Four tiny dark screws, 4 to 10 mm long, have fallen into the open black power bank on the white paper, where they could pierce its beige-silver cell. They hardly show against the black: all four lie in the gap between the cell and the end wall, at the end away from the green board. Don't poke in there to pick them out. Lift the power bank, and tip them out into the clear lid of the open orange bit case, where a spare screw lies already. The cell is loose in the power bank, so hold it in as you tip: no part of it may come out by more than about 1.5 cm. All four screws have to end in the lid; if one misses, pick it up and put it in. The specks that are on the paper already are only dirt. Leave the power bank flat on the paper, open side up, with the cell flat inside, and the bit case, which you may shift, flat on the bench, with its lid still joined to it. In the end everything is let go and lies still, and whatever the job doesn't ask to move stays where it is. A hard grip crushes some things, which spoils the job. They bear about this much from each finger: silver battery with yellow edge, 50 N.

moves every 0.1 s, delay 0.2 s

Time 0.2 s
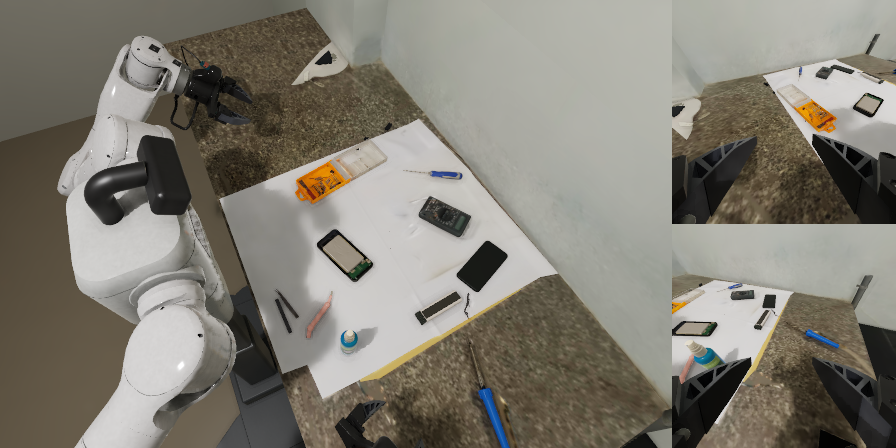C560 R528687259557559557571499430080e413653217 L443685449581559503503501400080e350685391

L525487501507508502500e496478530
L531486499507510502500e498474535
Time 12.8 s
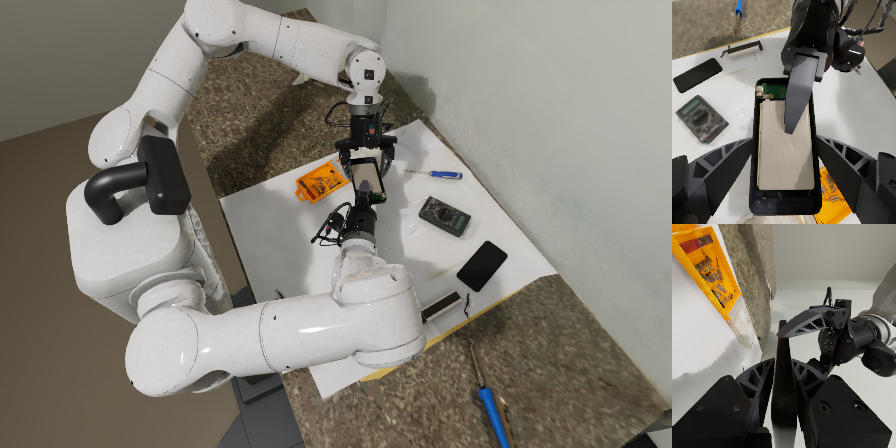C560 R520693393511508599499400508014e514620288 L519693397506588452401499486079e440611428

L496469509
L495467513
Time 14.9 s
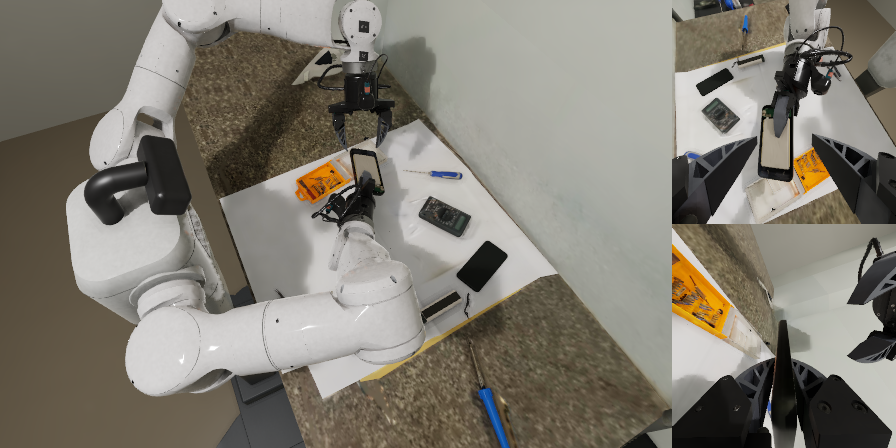C560 R520695403513516598533406511014e515623290 L515673405507588452401500486079e433604428

R498507514498501513490
R498506513498501513490
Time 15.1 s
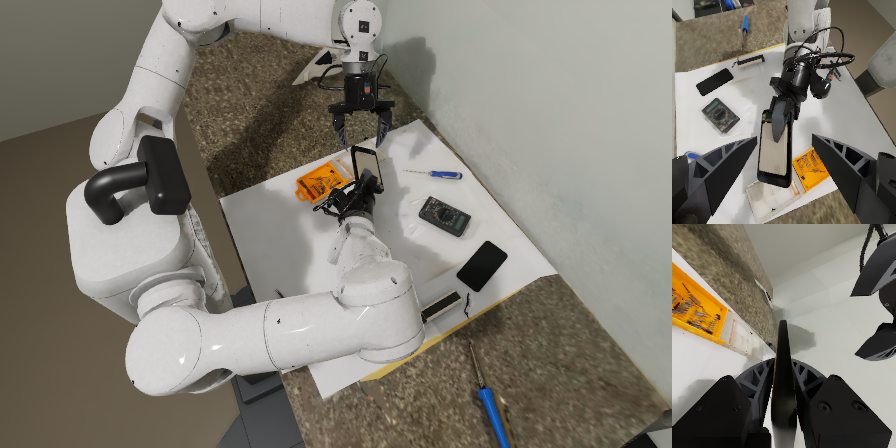C560 R520696405514518597541409511014e515624290 L515673405507588452401500486079e433604428

R500506513498502513490
R498507513498502514490
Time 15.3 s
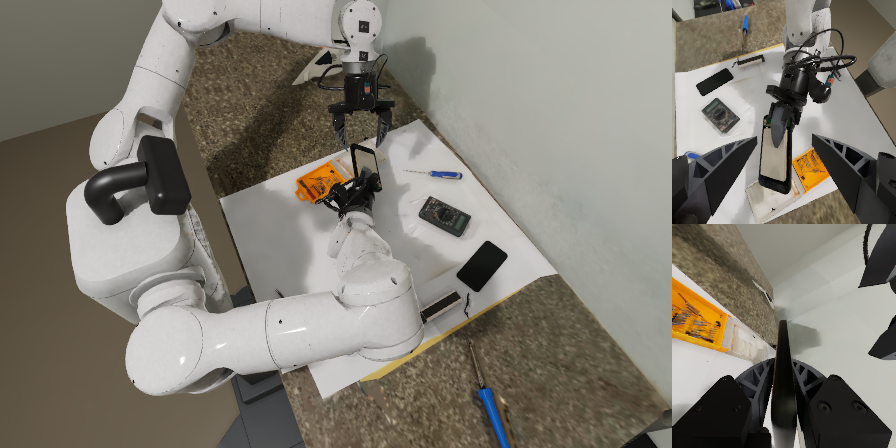C560 R520697408513521597550414512014e515625291 L515673405507588452401500486079e433604428

R498507513499502514490
R498507513499502514490
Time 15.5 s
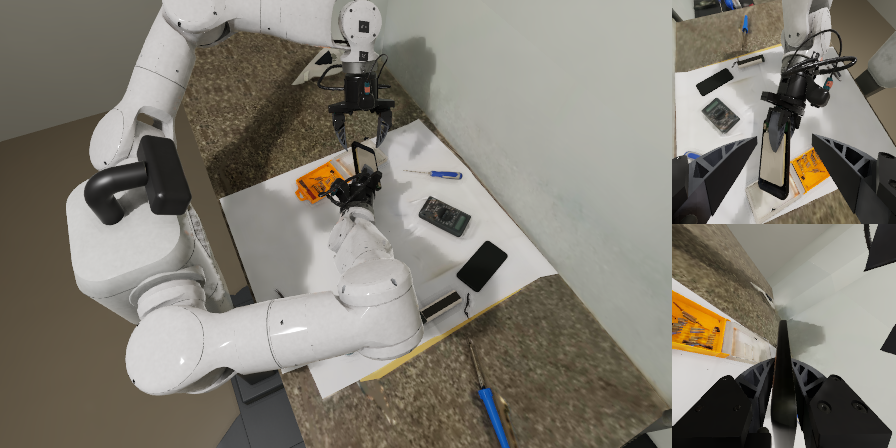C560 R520698410512523596559420512014e515627292 L515673405507588452401500486079e433604428

R498508513499502514490
R498508513499502515490
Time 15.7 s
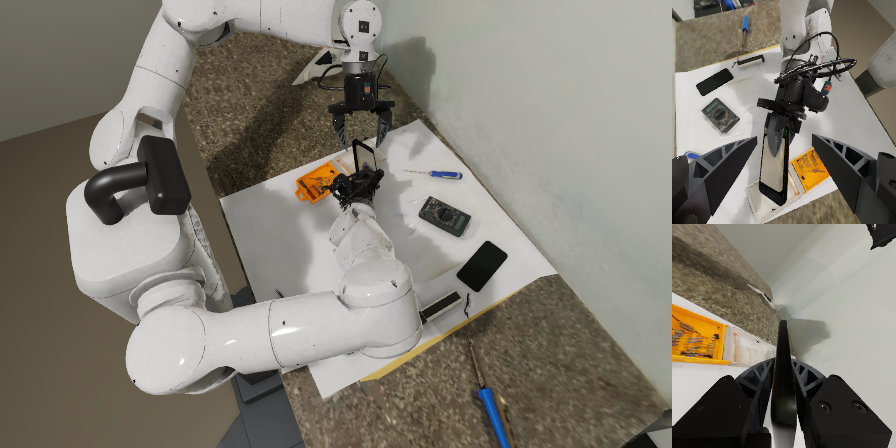C560 R519700413512525596567426511014e515628293 L515673405507588452401500486079e433604428

R498509512498502516490
R499508512499502515490
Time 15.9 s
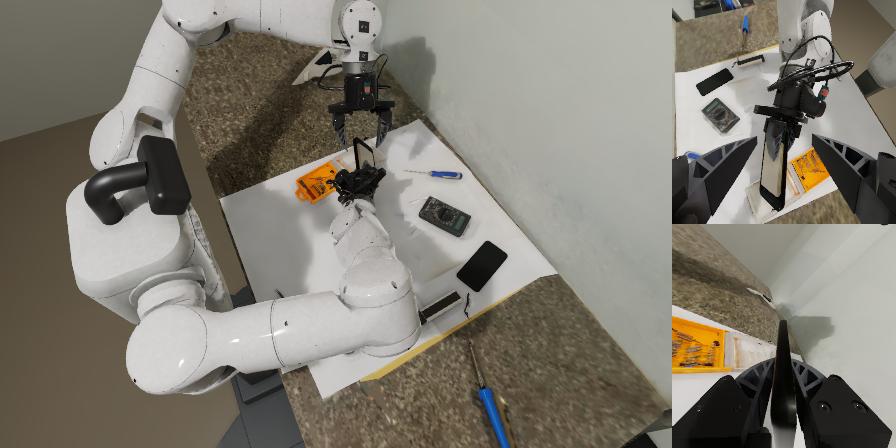C560 R519701415511527596575434510014e515630294 L515673405507588452401500486079e433604428

R499508512499502515490
R498510512499502516490
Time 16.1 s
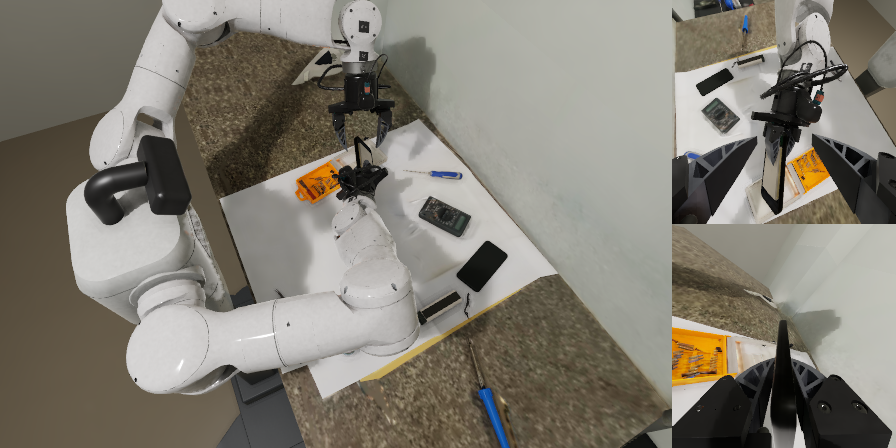C560 R519703417509529595582443509014e516633294 L515673405507588452401500486079e433604428

R498509512499503517490
R498510511499503518490
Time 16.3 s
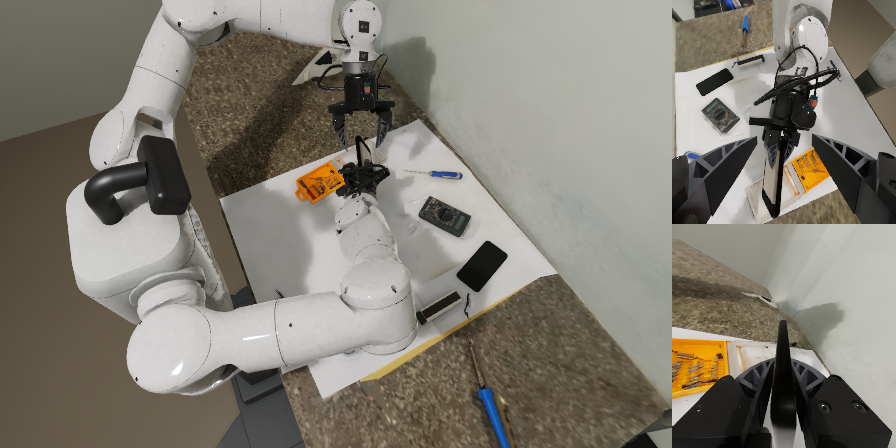C560 R519704419508531595588453508014e516635295 L515673405507588452401500486079e433604428

R498510511500502518490
R499511510500502518490
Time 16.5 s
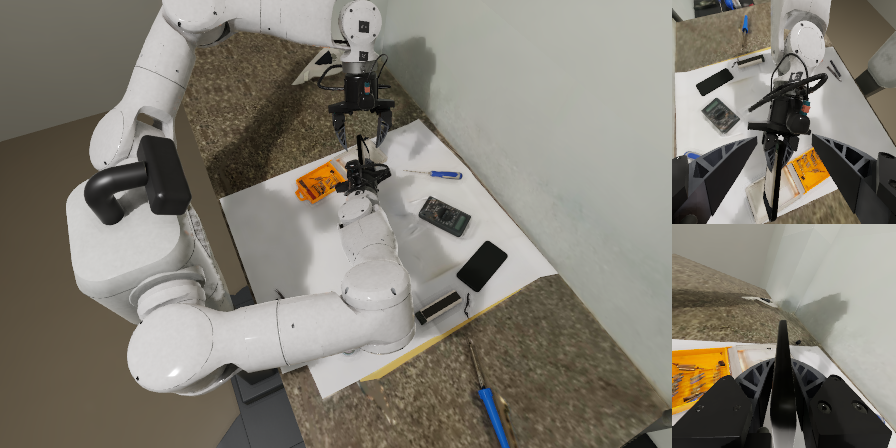C560 R519706421506533594593465506014e516638296 L515673405507588452401500486079e433604428

R499511510499503518490
R499511509499503518490
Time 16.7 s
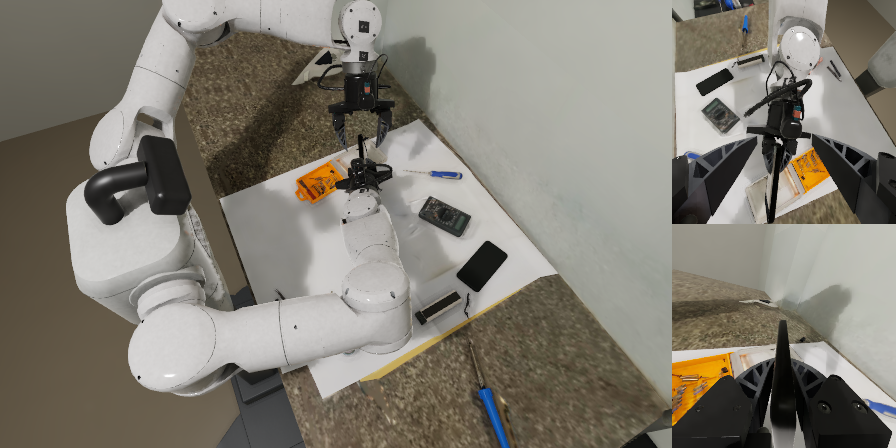C560 R519708423503533594597478505014e516641296 L515673405507588452401500486079e433604428

R500508506500502518490
R503506503500501519490
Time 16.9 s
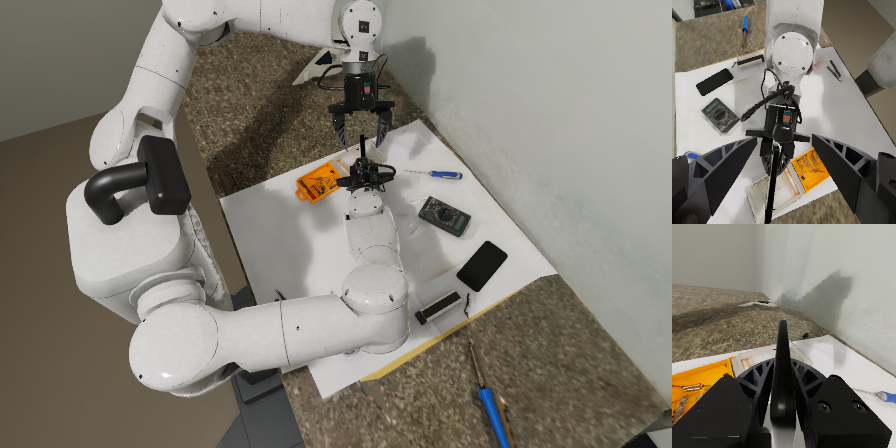C560 R519710425501534594600490502014e515645297 L515673405507588452401500486079e433604428

R506502501500501518490
R508501500500502517490
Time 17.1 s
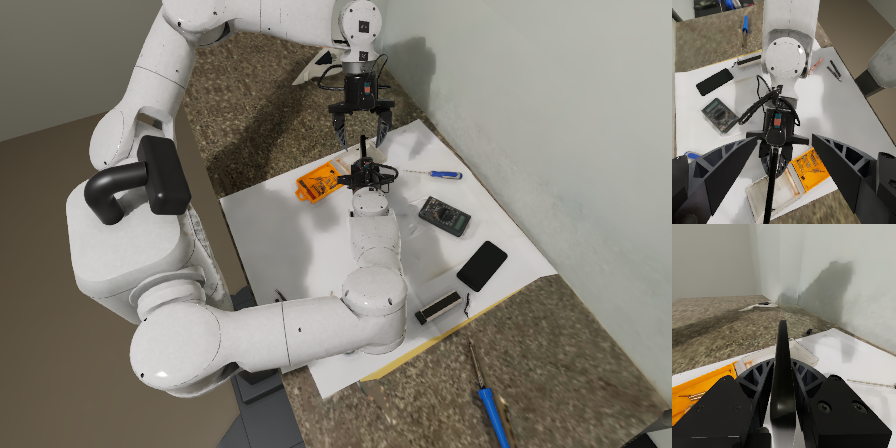C560 R519712426497534594600504502014e515647297 L515673405507588452401500486079e433604428

R506500500500502516490
R504501500500502515490
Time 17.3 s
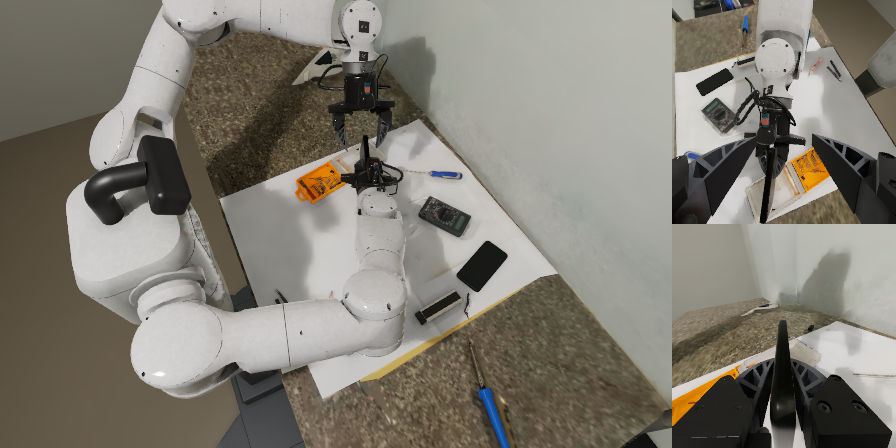C560 R521712425494534594599516500014e515650297 L515673405507588452401500486079e433604428

R503501500500501514490
R502502500500501515490
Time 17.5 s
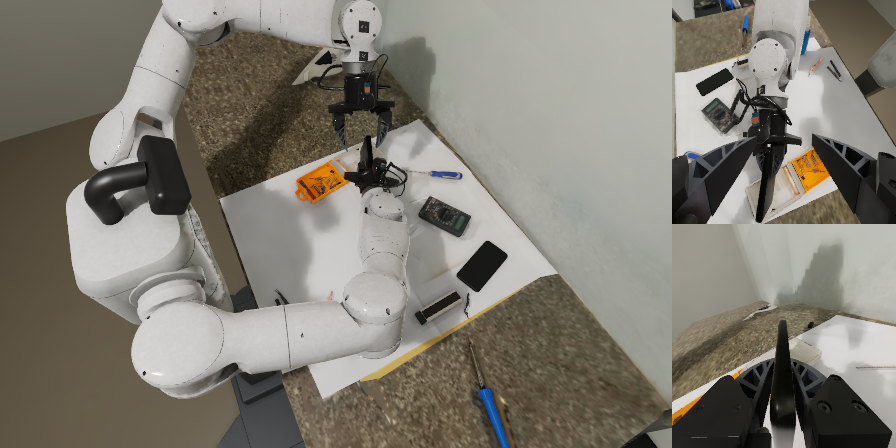C560 R522712425492534594596527499014e515651296 L515673405507588452401500486079e433604428

R502502500500501515490
R500502500500501514490
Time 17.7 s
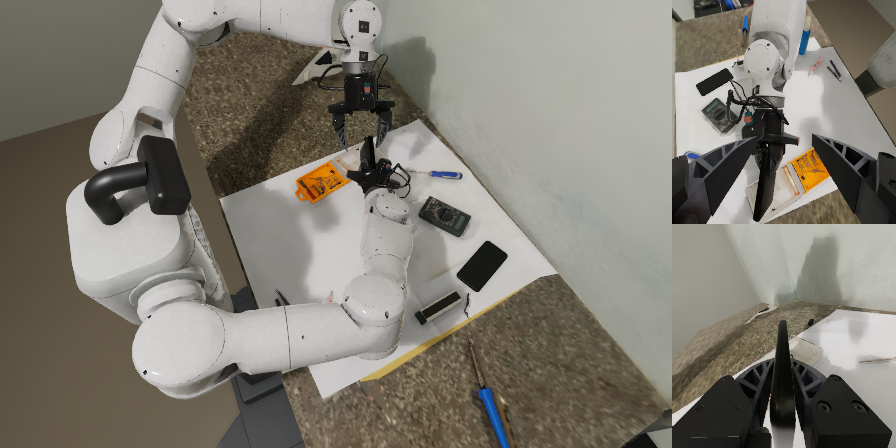C560 R523712425489533594593537498014e515653296 L515673405507588452401500486079e433604428

R499502501500501514490
R497501501500501515490
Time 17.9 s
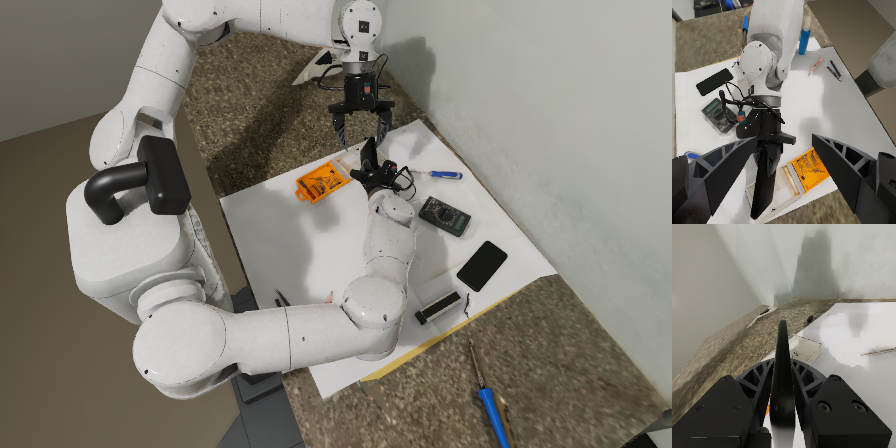C560 R523712425487532594589546496014e514655296 L515673405507588452401500486079e433604428

R498501501501500513490
R498500501501500511490
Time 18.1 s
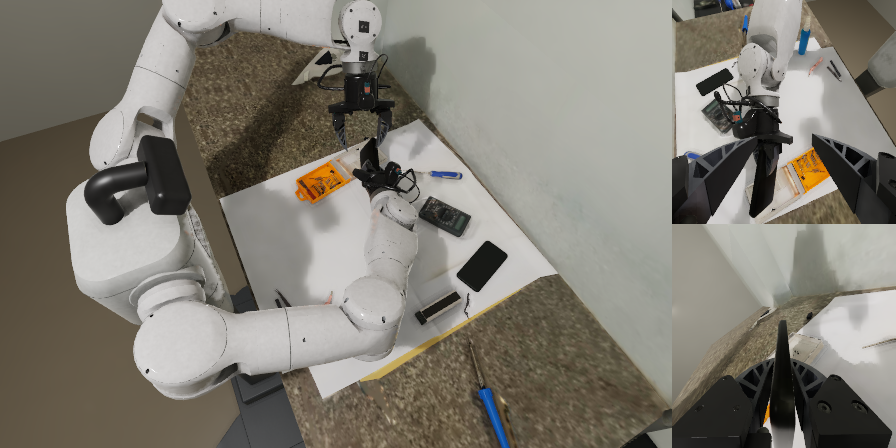C560 R523713425485531594583555495014e514657296 L515673405507588452401500486079e433604428

R498499502500500506490
R496496502
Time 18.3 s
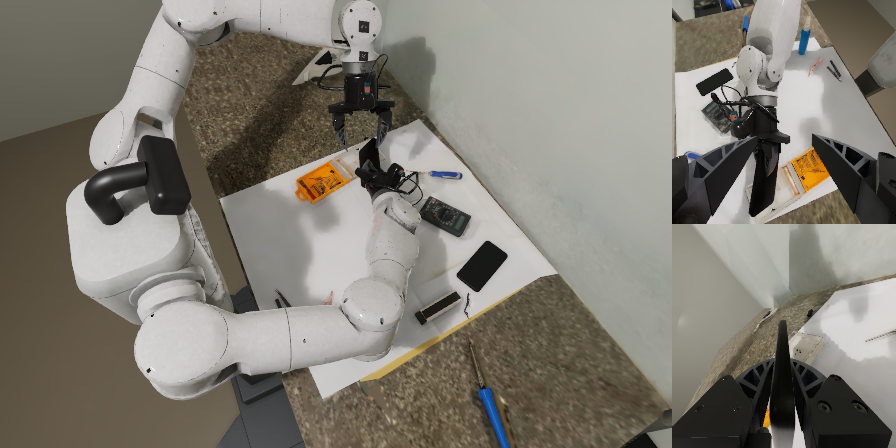C560 R524713425483529594579561495014e513658297 L515673405507588452401500486079e433604428

R494489498499499496490
R493483495497498491490
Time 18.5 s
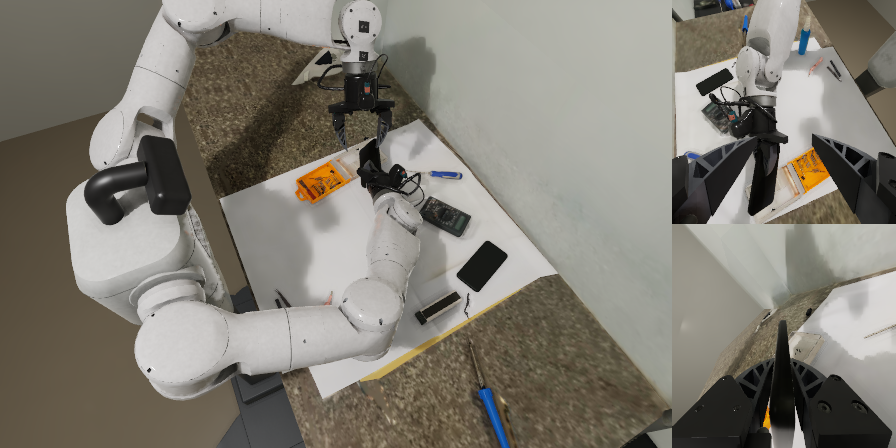C560 R524713425483529594578562495014e514658296 L515673405507588452401500486079e433604428

R493476489496497487490
R491475485496497486490
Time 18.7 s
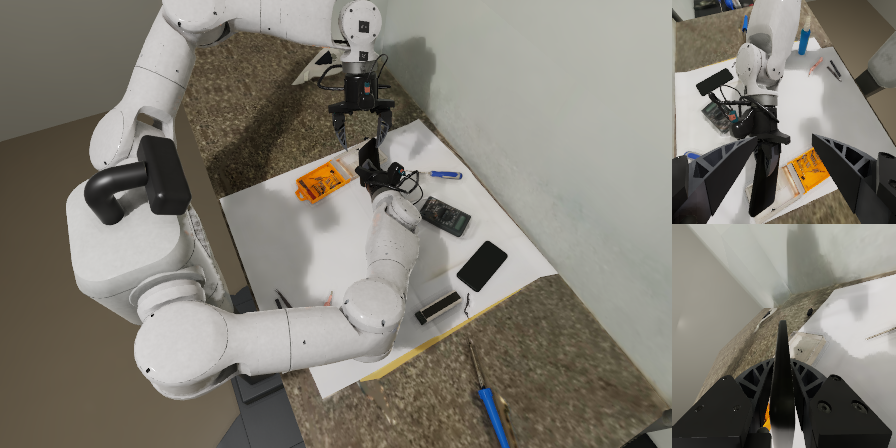C560 R523709424484533593582557494014e515654294 L515673405507588452401500486079e433604428

R493484490498498492490
R495495497
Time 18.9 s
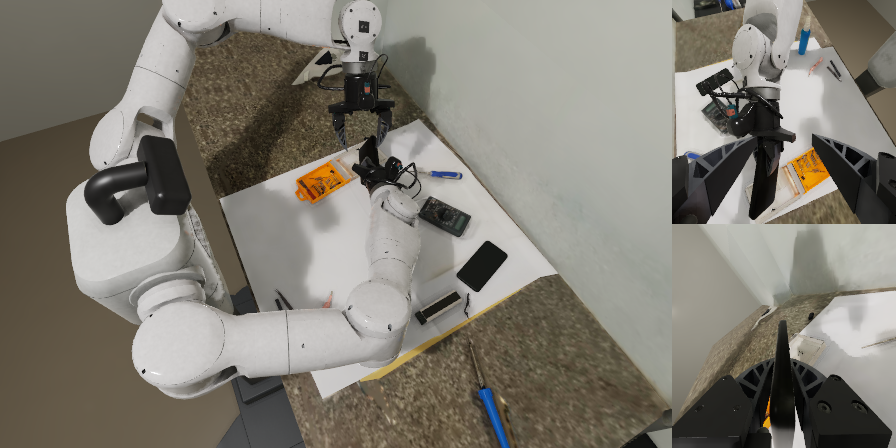C560 R522704421487537592588548493014e516649291 L515673405507588452401500486079e433604428

R498502499
hold
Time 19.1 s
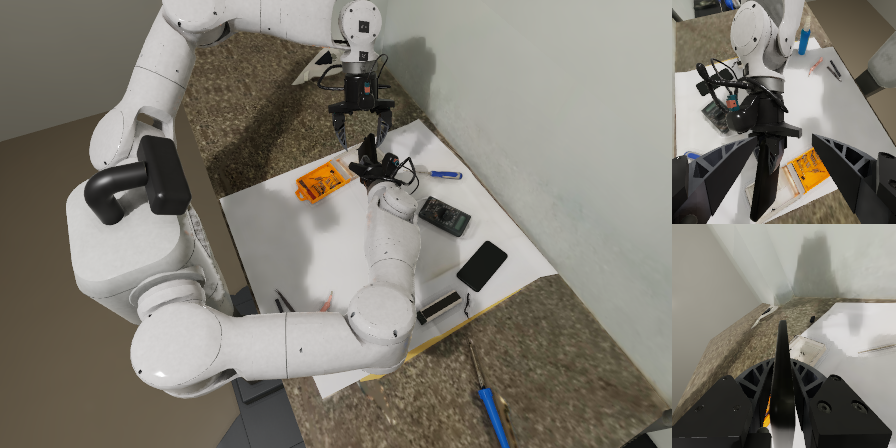C560 R521703420487538592589546494014e517647290 L515673405507588452401500486079e433604428

hold
R498500500
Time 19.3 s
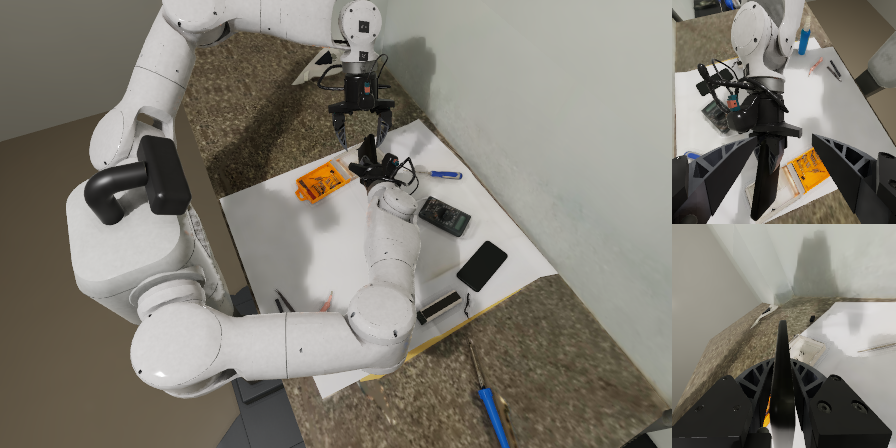C560 R521703420487538592589546494014e517647289 L515673405507588452401500486079e433604428

R498500500
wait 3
R499500495500500492490
R499501490500500485490
R498500488500500482490
R498501488499500481490
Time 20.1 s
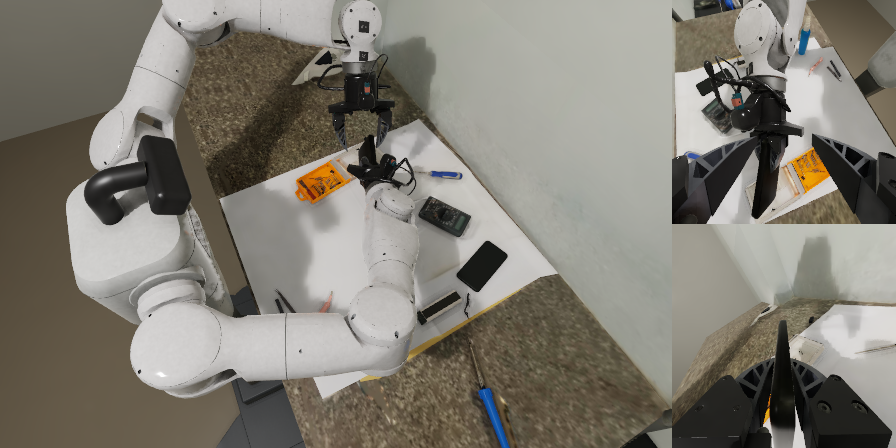C560 R521703419491539592593536494014e517645288 L515673405507588452401500486079e433604428

R498501488499500482490
R498501488499500482490
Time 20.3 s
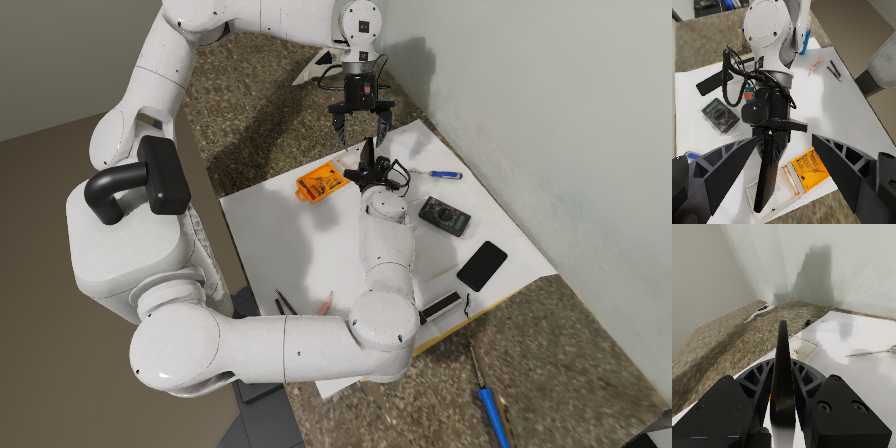C560 R521703416497540592597523493014e517643286 L515673405507588452401500486079e433604428

R499501489499500481490
R498501490499500481490
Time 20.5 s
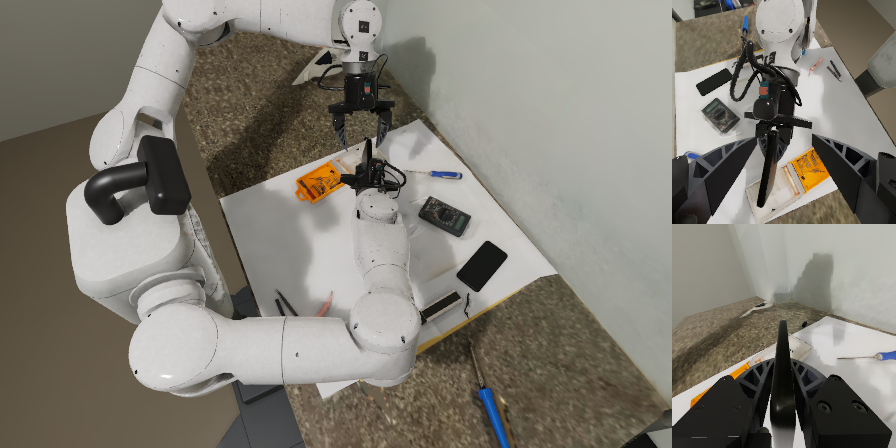C560 R521704414502541591599510493014e517641284 L515673405507588452401500486079e433604428

R498502490497501482490
R498502489496500482490
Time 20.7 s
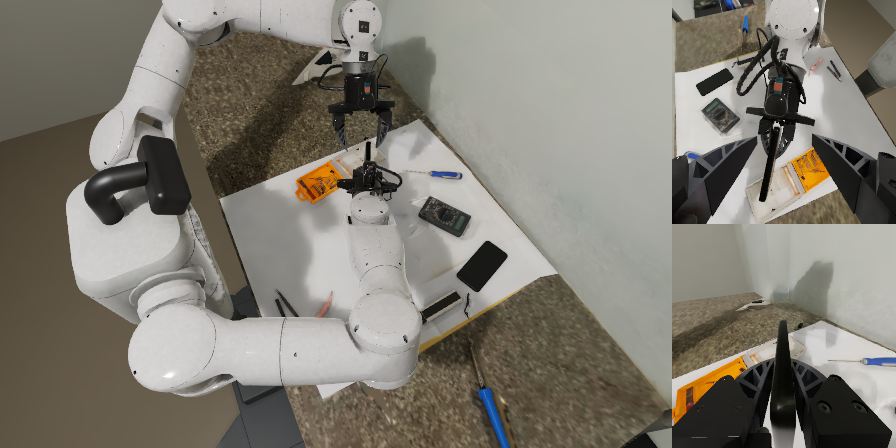C560 R520704412508540591600495493014e517639284 L515673405507588452401500486079e433604428

R497502490496499482490
R497503491495500482490
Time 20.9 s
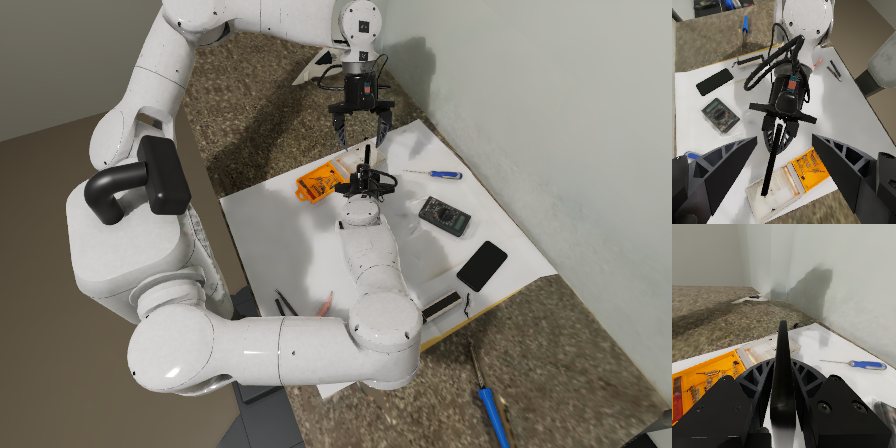C560 R520704410514541590598482493014e517636284 L515673405507588452401500486079e433604428

R497504492493500482490
R497503493493499482490
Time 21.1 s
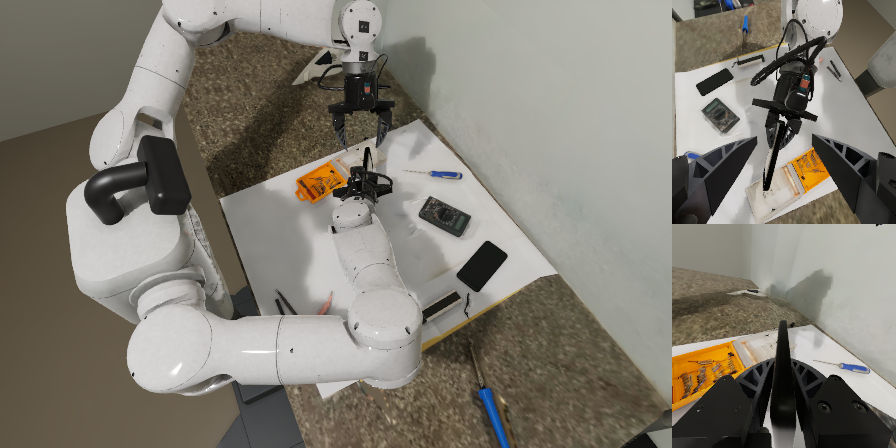C560 R520705407520542588595470493014e517634284 L515673405507588452401500486079e433604428

R497503493492498483490
R498504492491498483490
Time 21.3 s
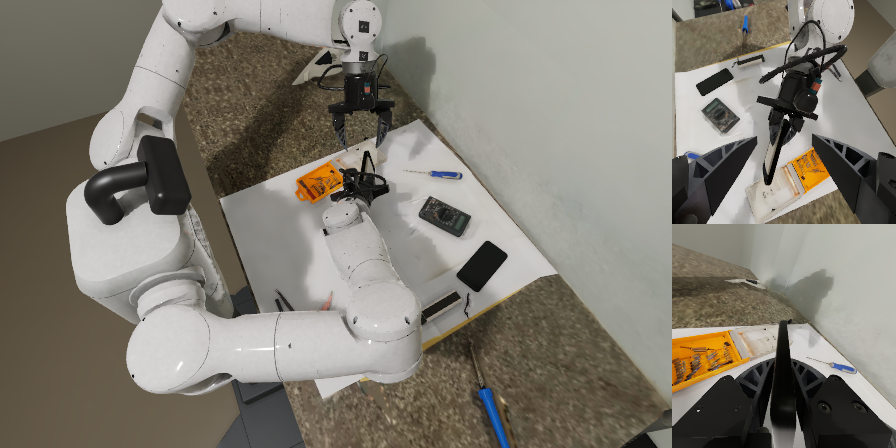C560 R520705406525544586590457495014e517631286 L515673405507588452401500486079e433604428

R498503493491498483490
R498503494491497483490
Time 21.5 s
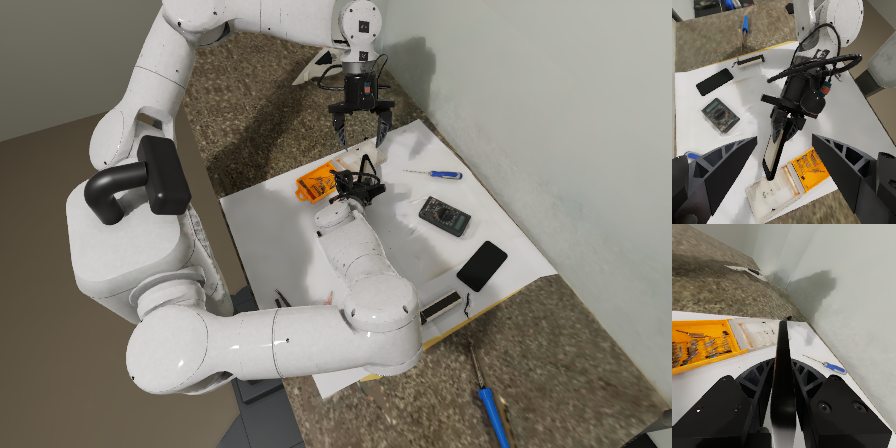C560 R520706404529546584585447500014e516629288 L515673405507588452401500486079e433604428

R498503494490497483490
R499503494490497484490
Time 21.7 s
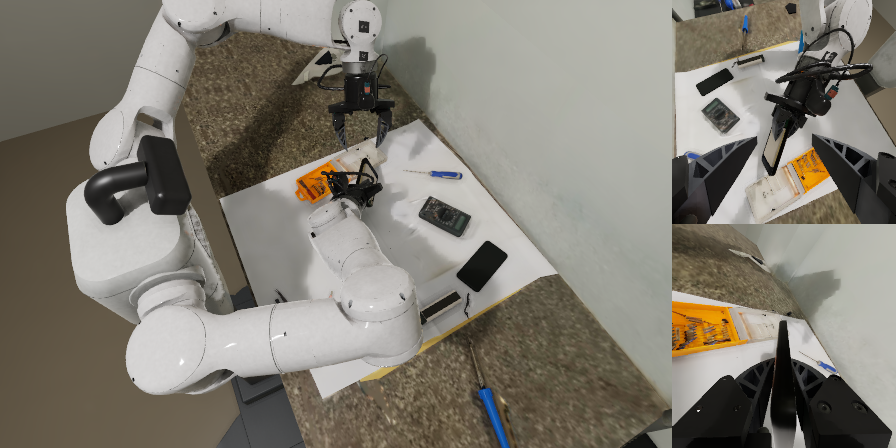C560 R520707402533548581578437505014e515626291 L515673405507588452401500486079e433604428

R498503495489496484490
R499504495489496484490
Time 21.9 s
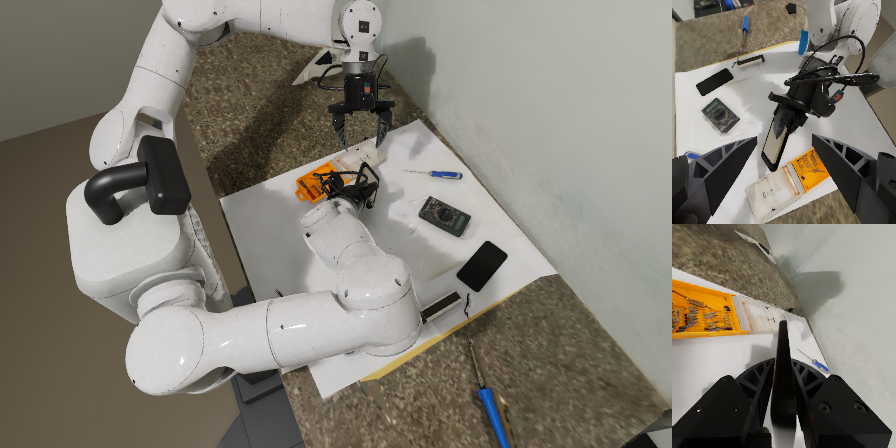C560 R519708401537550578570430512014e514624294 L515673405507588452401500486079e433604428

R499504495489495485490
R499504495489495485490
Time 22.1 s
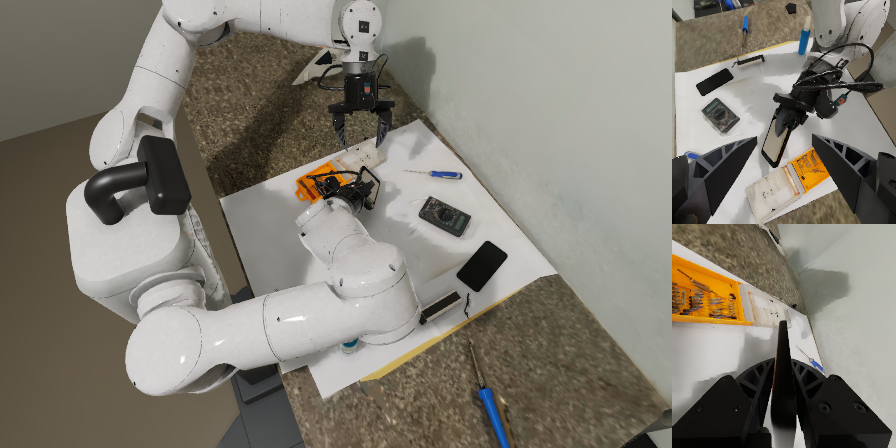C560 R519709400541552575562424519014e513621297 L515673405507588452401500486079e433604428

R500504495489494485490
R499504496489494485490
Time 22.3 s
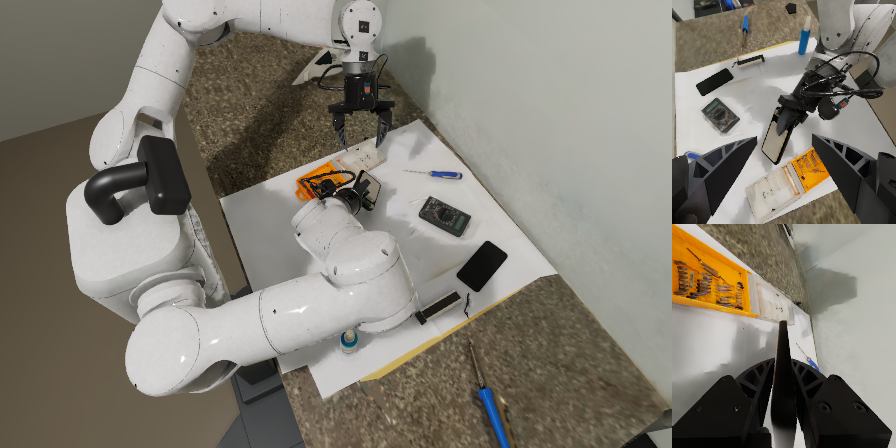C560 R519710398544554572553420528014e511619301 L515673405507588452401500486079e433604428

R500505495488494485490
R499505496488493486490
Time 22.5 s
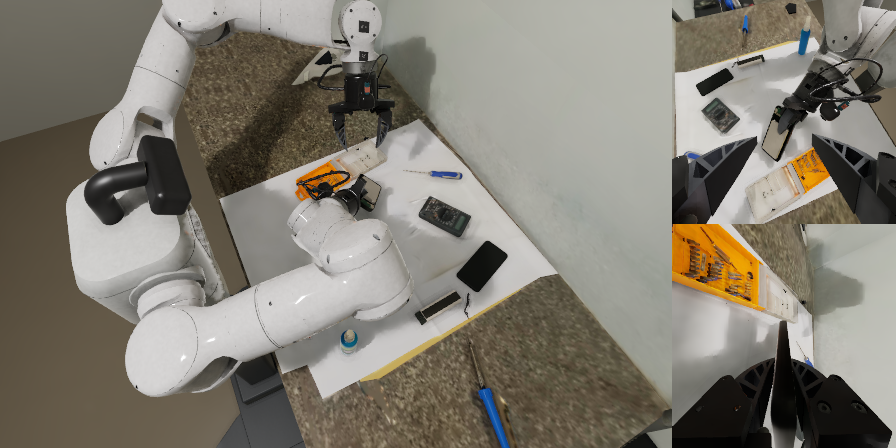C560 R519711397547555569544418536014e509617304 L515673405507588452401500486079e433604428

R500505496488492486490
R500505497489492486490
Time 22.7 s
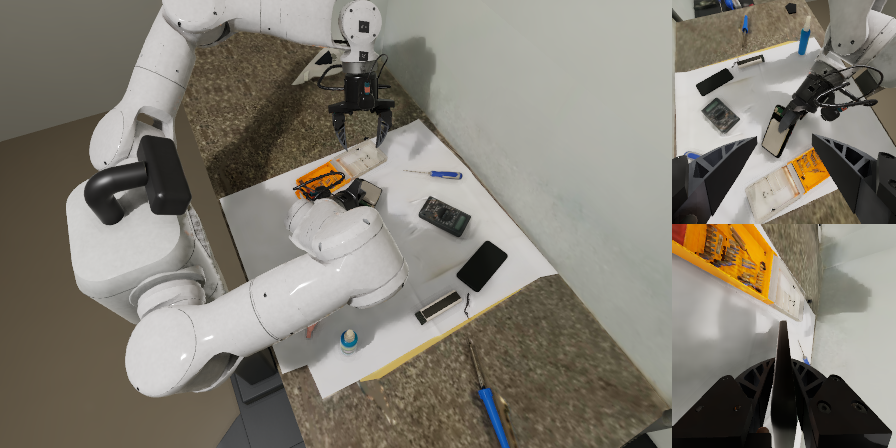C560 R519713396548557567534418545014e507615308 L515673405507588452401500486079e433604428

R500505498493495491514
R500504499497498497510
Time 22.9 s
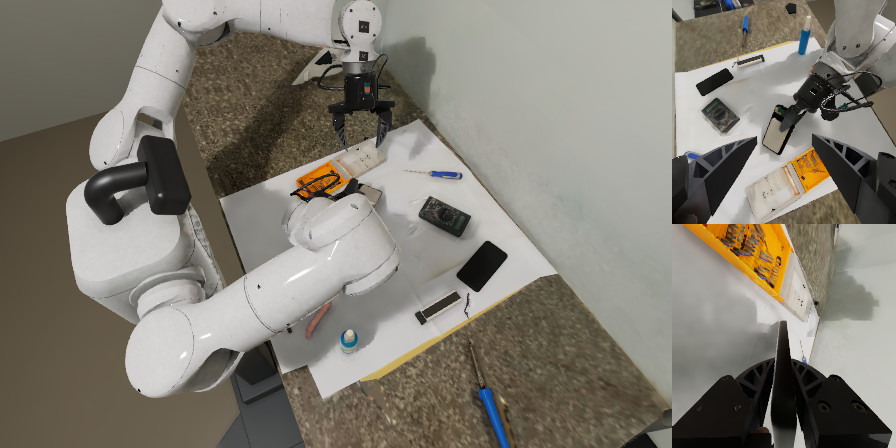C560 R519714395550557565523419554014e504613311 L515673405507588452401500486079e433604428

R500504495498500499517
R499506490497500500509
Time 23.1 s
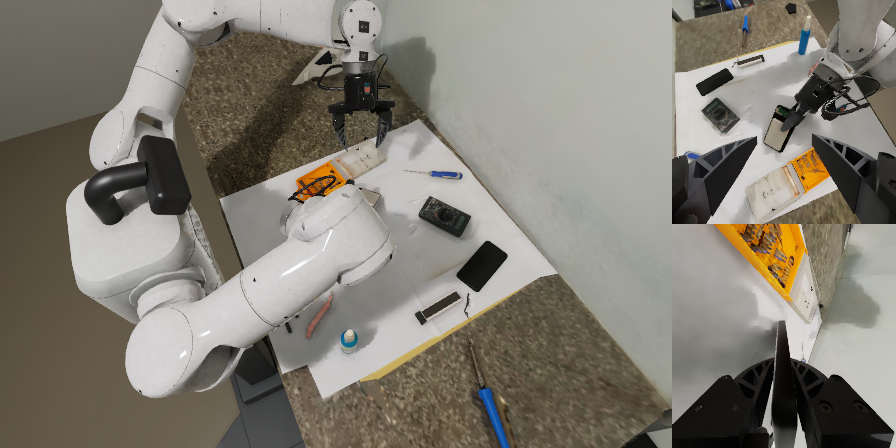C560 R518715395550558564521420556024e503613312 L515673405507588452401500486079e433604428

R497508487496500500505
R499505491
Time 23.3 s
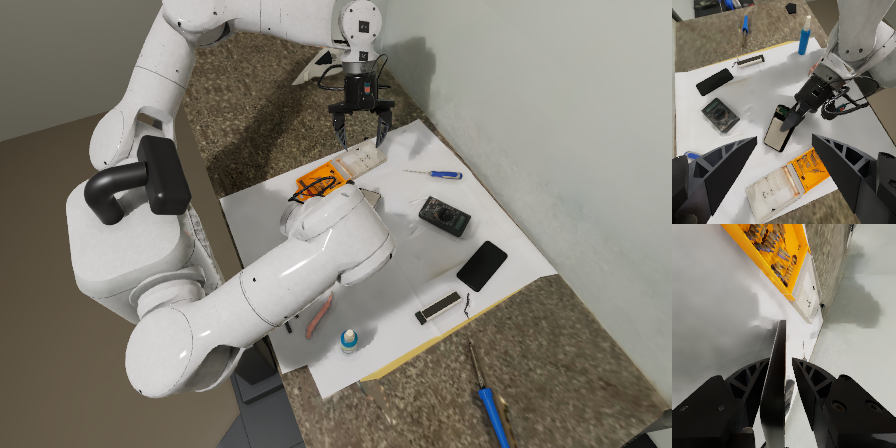C560 R518716393550559563521421557032e503613312 L515673405507588452401500486079e433604428

R499506491497500500507e496496503
R498507489496500501507e496495503
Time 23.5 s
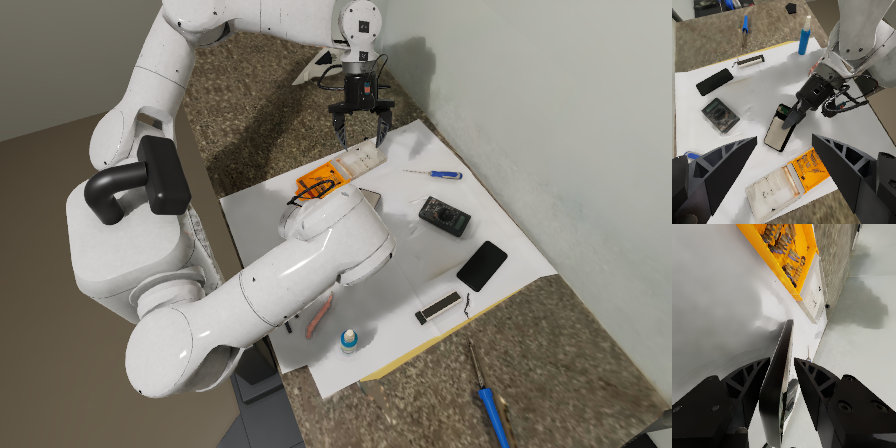C560 R517717391549561562521422559032e503612313 L515673405507588452401500486079e433604428

R496508488496500501500
R497508490497500501500
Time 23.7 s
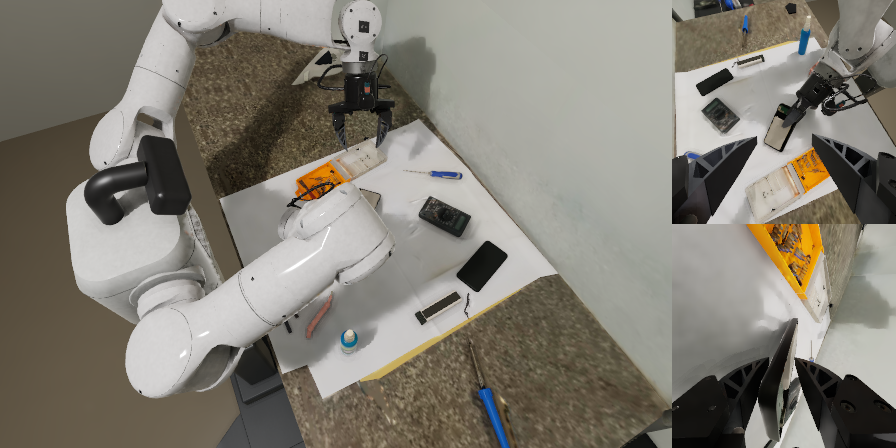C560 R517719389549563561522424561038e503612313 L515673405507588452401500486079e433604428

R497508489497500500500
R497508488497500500500
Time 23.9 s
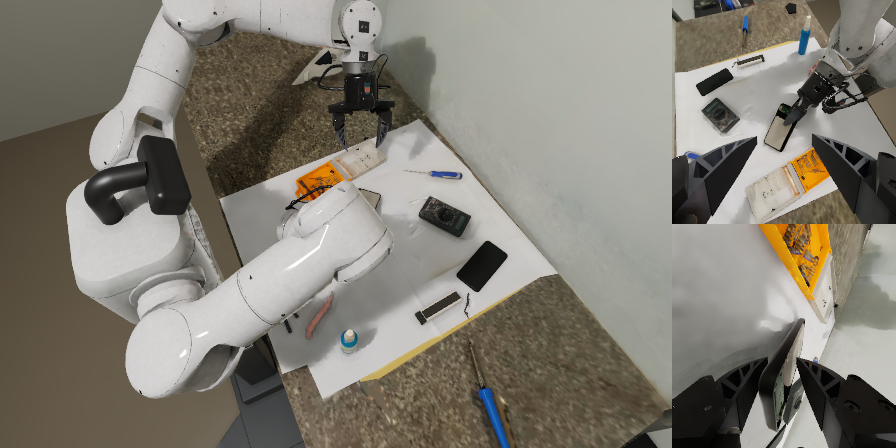C560 R516720387548564559523425562038e502611313 L515673405507588452401500486079e433604428

R496508487496500501500
R497506487497500501500
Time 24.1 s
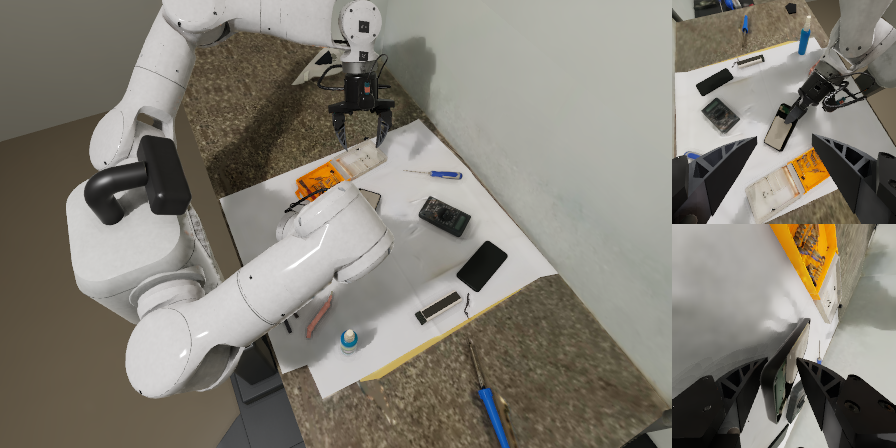C560 R515722385548566558523427564038e502611313 L515673405507588452401500486079e433604428

R497504487498500500500
R497500486
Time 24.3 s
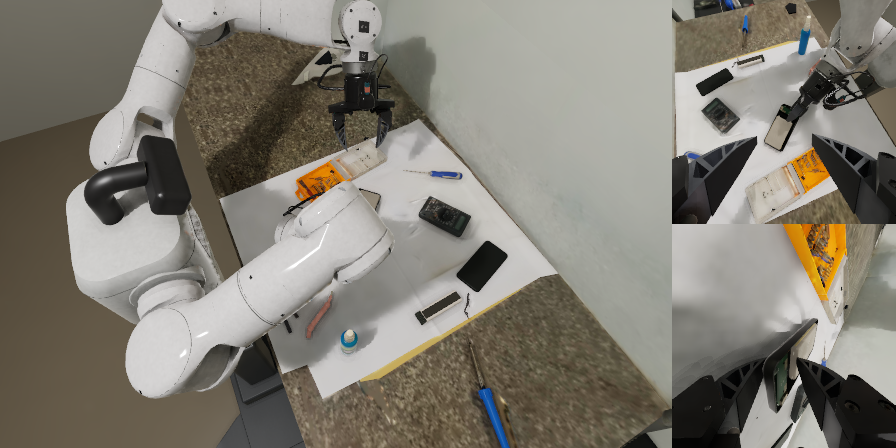C560 R514723382547568556524429566038e502611312 L515673405507588452401500486079e433604428

R497497486e497492497
R499496489e496492499
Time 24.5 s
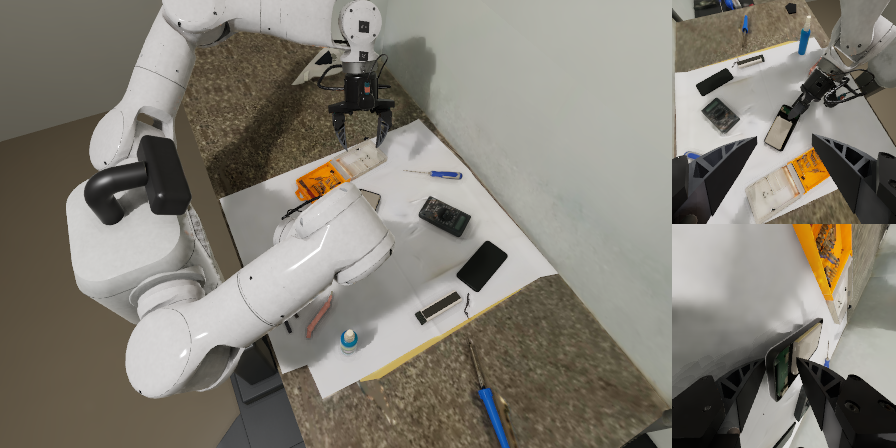C560 R513724380547568556524429566038e503610312 L515673405507588452401500486079e433604428

R498487490499500499518
R497478489499500499518
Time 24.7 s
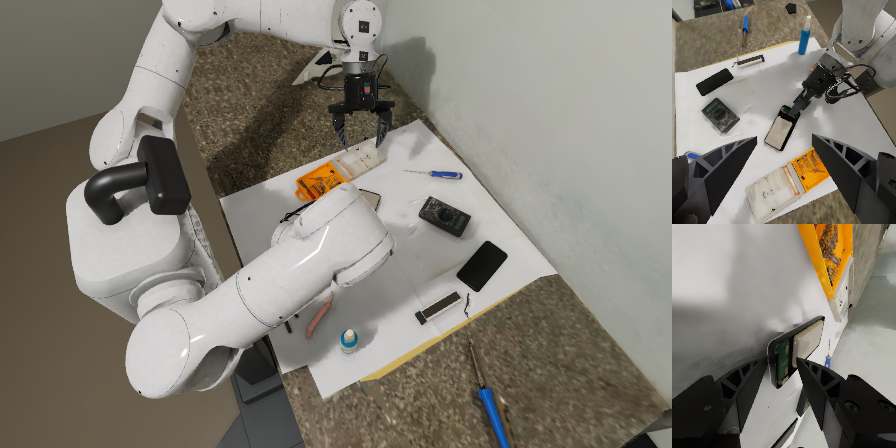C560 R513723377547568556524429566039e502609311 L515673405507588452401500486079e433604428

R497465490500500499534
R498458490500500500525
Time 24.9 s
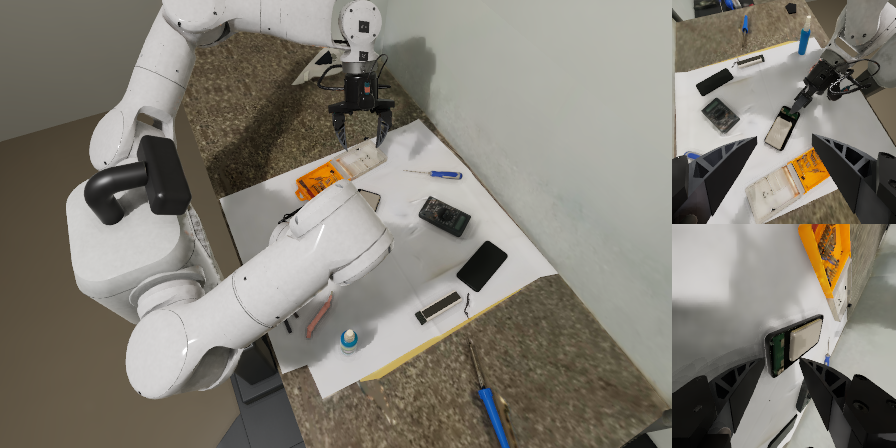C560 R512719375547569555524430567055e501604309 L515673405507588452401500486079e433604428

R499472495501500500514
R501489499
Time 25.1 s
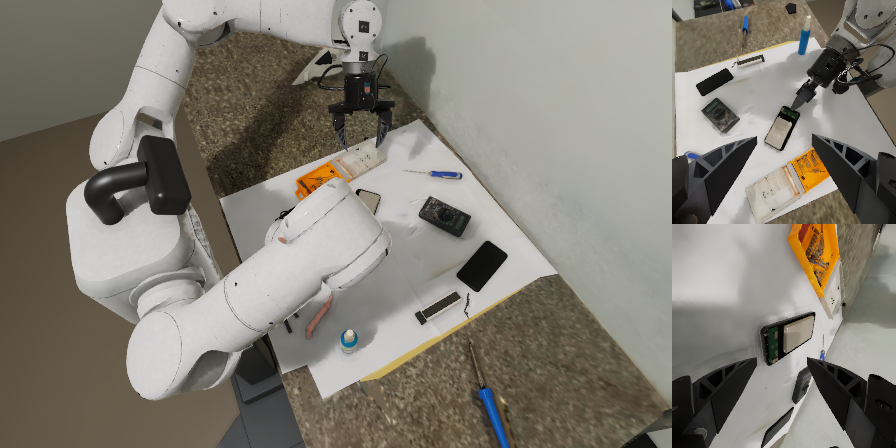C560 R511711373547569555524430567078e498599304 L515673405507588452401500486079e433604428

hold
hold
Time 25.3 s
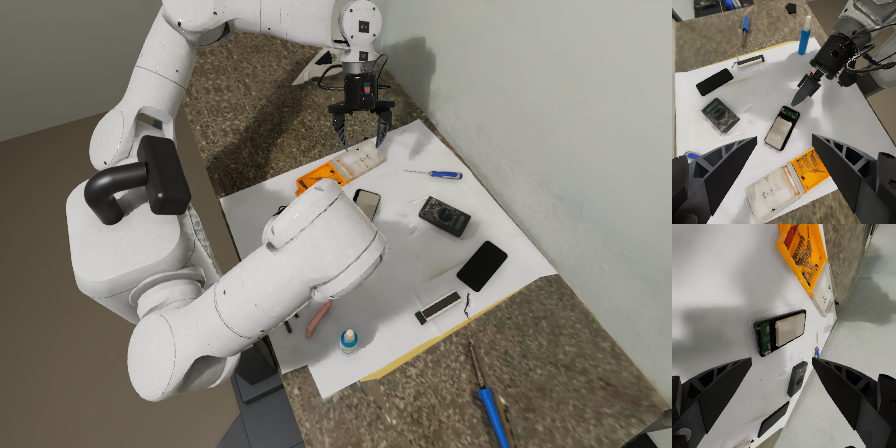C560 R511708373547569555524430567080e497596302 L515673405507588452401500486079e433604428

hold
hold
